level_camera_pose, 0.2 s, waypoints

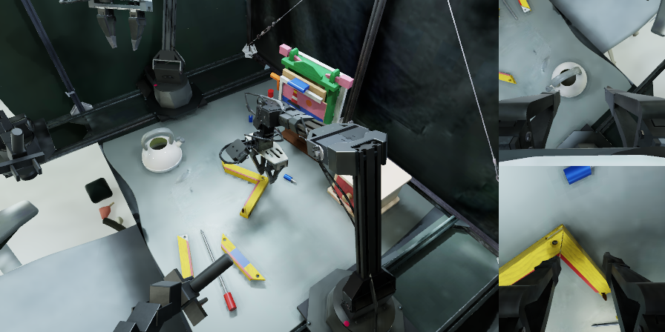R 44 737 594, -3 98 -21, 50 -17 -85, 41. L -322 432 782, -9 88 -47, -98 1 20, 48. Camera 794, -1 76 65, 100 1 0
R511684398497598479550483415041 L420608446491588453402501520048

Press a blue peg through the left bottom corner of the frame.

R512685400499598479541482411041 L420608446491588453402501521048
